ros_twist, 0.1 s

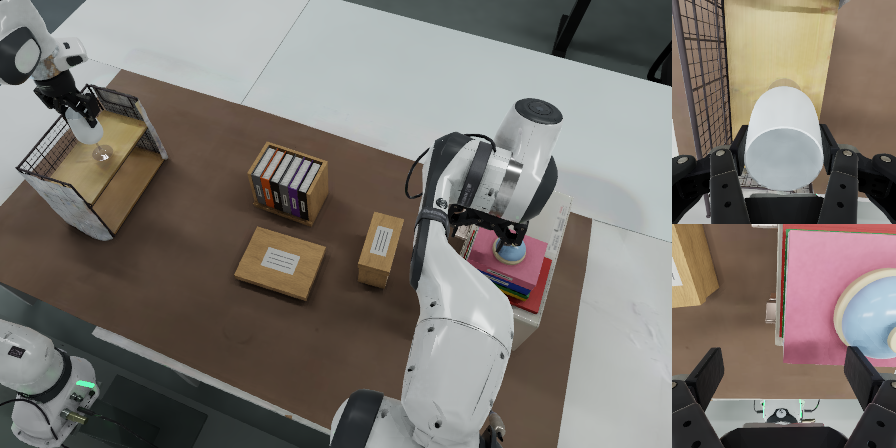R 537 -426 322, -9 1 -100, -1 -100 -1, 87. L 525 542 286, -1 0 -100, 12 -99 0, 61. Camera 5 -341 1189, 46 19 -87, 38 -93 0

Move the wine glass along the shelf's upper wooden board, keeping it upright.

right_twist: {linear: {x: 0.000, y: 0.000, z: 0.000}, angular: {x: 0.00, y: 0.00, z: 0.00}}
right_gripper: {position: 0.087}
left_twist: {linear: {x: -0.006, y: -0.003, z: 0.071}, angular: {x: -0.02, y: -0.02, z: 0.00}}
left_gripper: {position: 0.021}
